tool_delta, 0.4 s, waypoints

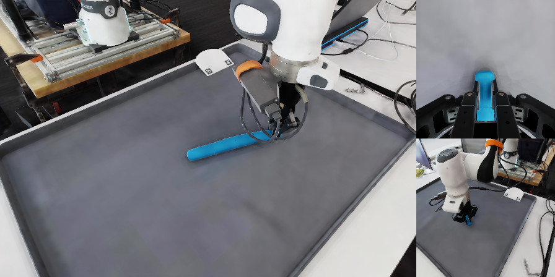R 165 460 472, 0 100 0, 29 0 -96, 17. Camera 478, 1 71 70, 100 -1 0

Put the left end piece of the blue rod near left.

R499499492478504501484
